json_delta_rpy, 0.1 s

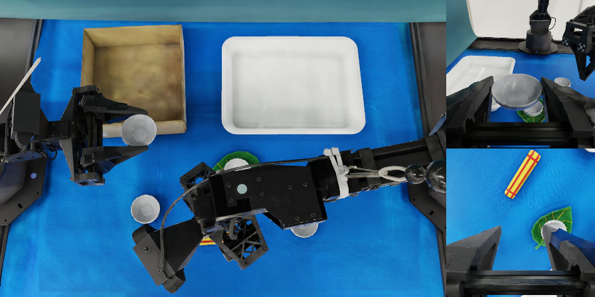R -102 5 167, -1 1 -100, 79 61 0, 47. L 31 137 216, 11 -99 2, -99 -11 0, 53. Camera -167 5 798, 28 0 -96, 2 -100 0

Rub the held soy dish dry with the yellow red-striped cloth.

{"right": {"position": {"x": -1.5, "y": 1.4, "z": -12.6}, "rotation": {"roll": 0.2, "pitch": 0.1, "yaw": -4.0}, "grip": 0.65}, "left": {"position": {"x": 0.5, "y": -0.3, "z": -0.2}, "grip": 0.18}}
